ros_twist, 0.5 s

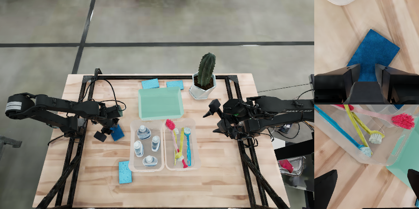R 2 -230 169, 0 61 -79, 70 57 43, 79. L 21 256 22, -8 -17 -98, -90 44 -1, 25. Camera -255 13 928, 42 1 -91, 0 -100 -1

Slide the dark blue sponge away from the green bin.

right_twist: {linear: {x: 0.000, y: 0.000, z: 0.000}, angular: {x: 0.00, y: 0.00, z: 0.00}}
right_gripper: {position: 0.079}
left_twist: {linear: {x: -0.020, y: 0.026, z: 0.000}, angular: {x: 0.00, y: 0.00, z: 0.00}}
left_gripper: {position: 0.024}
